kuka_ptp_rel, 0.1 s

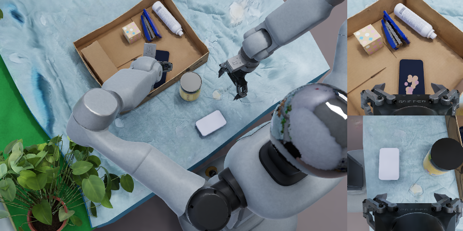R joints -119 -61 51 125 80 -19 -10, 309 -132 121, 2 26 -97, 100 -7 0, 101. L joints 146 67 -70 -90 -121 15 -14, 567 21 72, 39 -32 -86, -65 -76 -1, 102. Camera 7 307 1443, 24 -16 -96, -56 -83 0

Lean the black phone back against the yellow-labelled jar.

R: GRIP(101.4)
L: PTP_REL {A1 0.38, A2 0.28, A3 -0.04, A4 0.27, A5 0.04, A6 -0.15, A7 -0.05}
